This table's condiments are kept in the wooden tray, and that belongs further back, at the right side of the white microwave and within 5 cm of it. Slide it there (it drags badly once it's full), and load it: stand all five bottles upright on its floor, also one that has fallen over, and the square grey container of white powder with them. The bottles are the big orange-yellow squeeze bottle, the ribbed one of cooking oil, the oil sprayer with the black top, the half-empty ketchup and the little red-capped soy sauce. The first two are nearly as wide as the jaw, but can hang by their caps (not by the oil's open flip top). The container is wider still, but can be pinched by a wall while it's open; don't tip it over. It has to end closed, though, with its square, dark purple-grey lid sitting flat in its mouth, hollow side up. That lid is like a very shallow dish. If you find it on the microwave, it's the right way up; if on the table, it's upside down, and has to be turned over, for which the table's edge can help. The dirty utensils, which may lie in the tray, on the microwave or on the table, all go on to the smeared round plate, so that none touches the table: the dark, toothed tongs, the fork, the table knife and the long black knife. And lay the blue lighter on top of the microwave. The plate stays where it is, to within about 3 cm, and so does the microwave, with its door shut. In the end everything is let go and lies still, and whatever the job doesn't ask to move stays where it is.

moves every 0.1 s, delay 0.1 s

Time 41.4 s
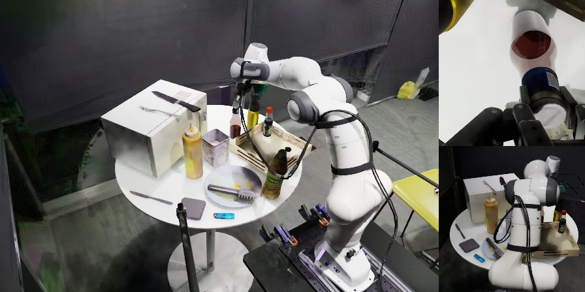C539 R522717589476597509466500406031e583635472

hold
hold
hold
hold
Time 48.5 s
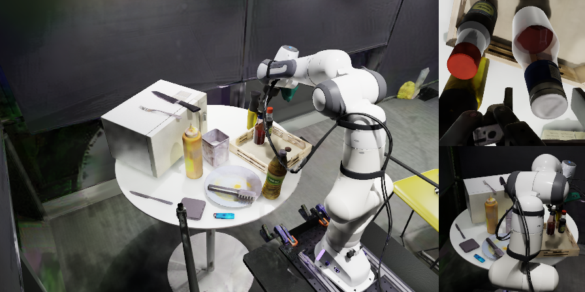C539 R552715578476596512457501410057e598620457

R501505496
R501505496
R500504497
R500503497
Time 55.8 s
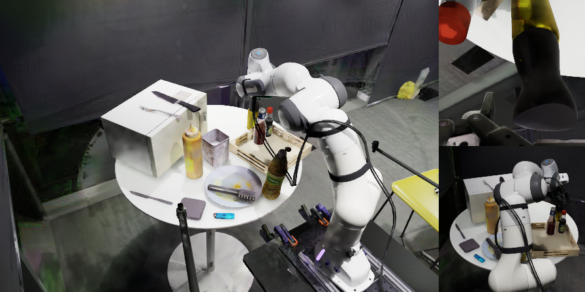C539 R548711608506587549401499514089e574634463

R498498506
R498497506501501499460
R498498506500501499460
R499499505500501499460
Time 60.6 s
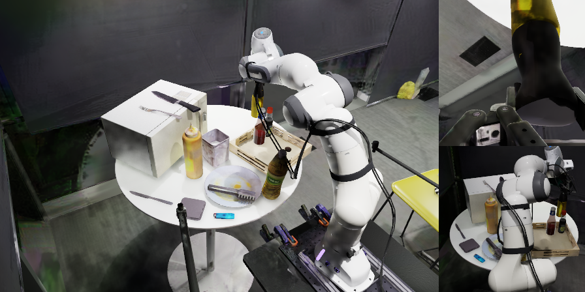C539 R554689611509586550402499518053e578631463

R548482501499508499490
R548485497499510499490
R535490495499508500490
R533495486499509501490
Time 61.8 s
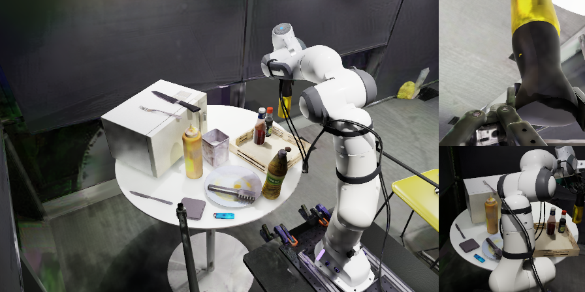C539 R585684600525586545410503544053e589621453

R492506458500488504490
R488506459501486504490
R481509458500481505490
R476510459499476506490
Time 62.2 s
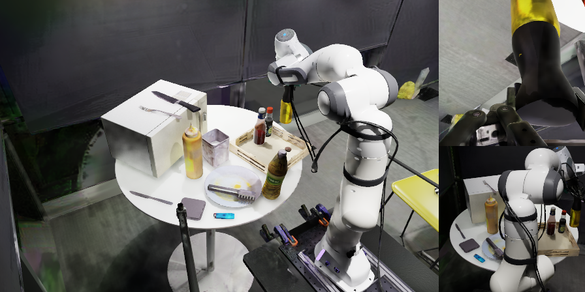C539 R584686589522586547407505536053e600615445

R474517464499475506490
R474523468499475505490
R481528478500482504490
R488531487500489503490
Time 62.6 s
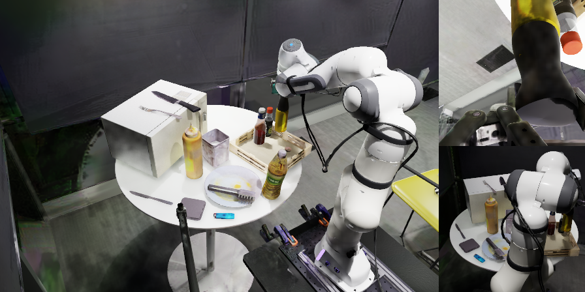C539 R578692580510587549401502516053e613612440

R494521495501494502490
R498518501501496501490
R502515506
R504515508
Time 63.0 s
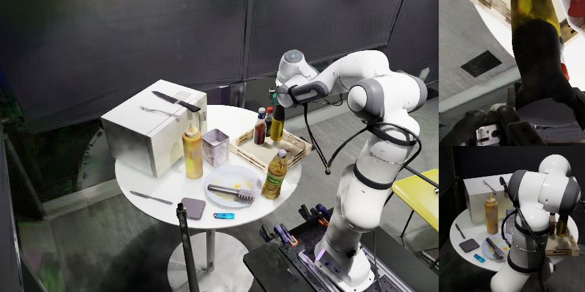C539 R574701575504587549400500509053e615612439

R505510509
R504509510
R504507511
R505507511
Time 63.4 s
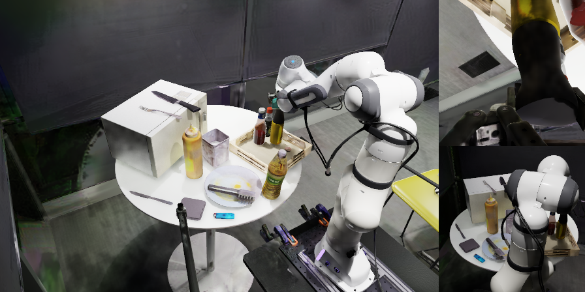C539 R574706575504587549400500507053e613612440

R505505511
R506505511
R506505511
R506506511
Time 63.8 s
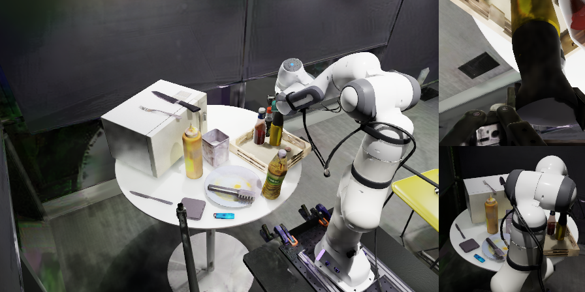C539 R574709575503587549400500507053e611613440

R507504511
R507501511
R507499511
R507499510
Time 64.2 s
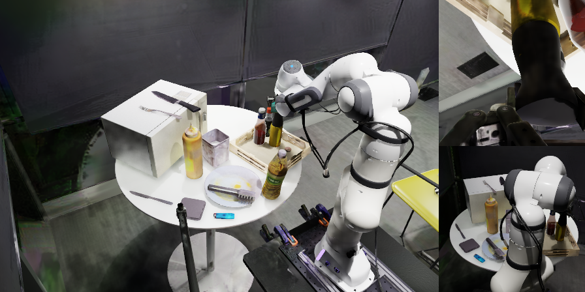C539 R574710575503587549400500507053e610613441

R507499510
R507499510
R507499509
R505499508
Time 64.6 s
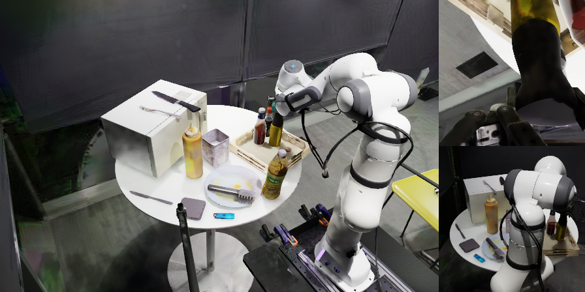C539 R574710576502587549400499507053e609613441

R504499506
R502499504
R502500502
R501500500
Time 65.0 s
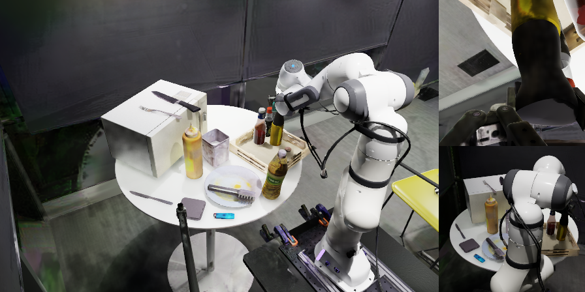C539 R575710578503587550400500507053e607613442

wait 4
R500500498
R499500498
R499500498
R499500498
R499500498500500500526
R499500498500500500526
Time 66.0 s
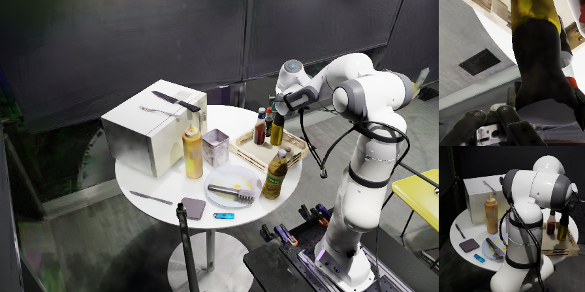C539 R576710578504586550400500508053e607613442

R499500498500500500526
R499500498500500500519
R499500498500500500510
R499500498
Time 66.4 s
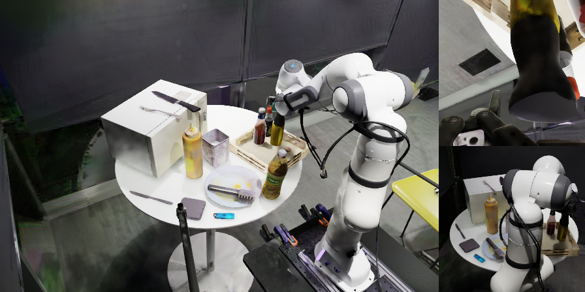C539 R576710578504586550400500508079e607613442

R499500498
R499500498
R499500498
R499500498
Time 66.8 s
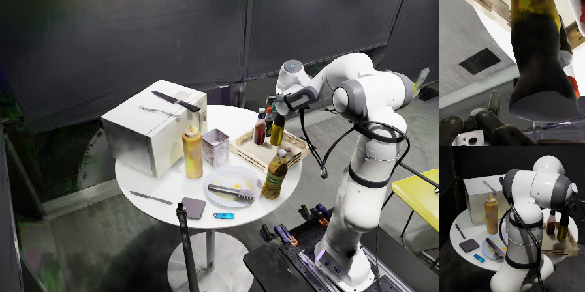C539 R576710578504586550400501507079e607613442

R499501498
R499501498
R499491493
R498481488
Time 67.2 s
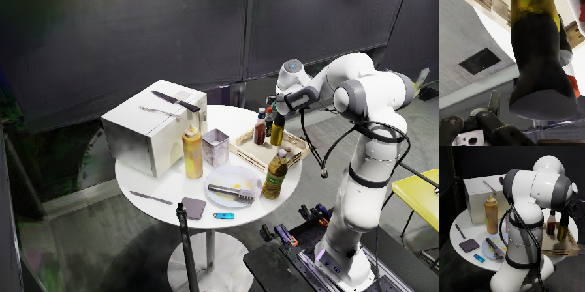C539 R576710578504586550400500508079e608613441

R497461481
R496443476
R504449470496495500500
R513462465493490498500
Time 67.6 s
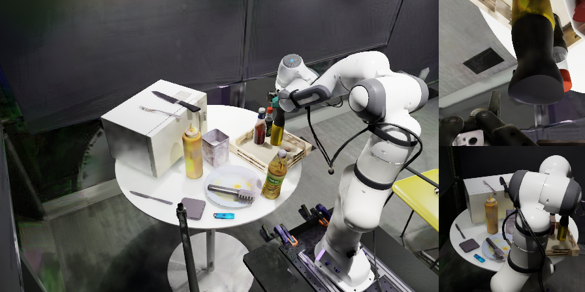C539 R575701573506587550400502508079e618612438

R520491465491486497510
R522514466490484496510
R520532466490483495508
R513529475492487496500
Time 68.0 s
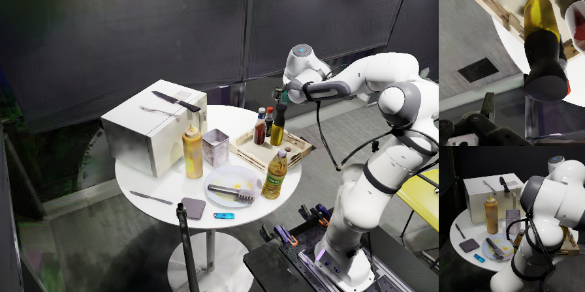C539 R580696564504590543400506497089e633614433

R512530476493486497500
R514531476492485497500
R518535474491484496500
R514527480493487498500
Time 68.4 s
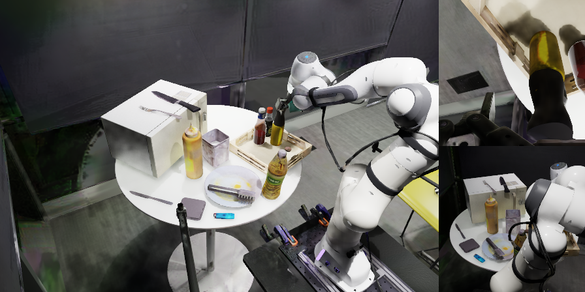C539 R584705556503593535402509484089e638615431

R515528479493487498500
R516530477493485498500
R518534474492484498500
R515527480494487499500
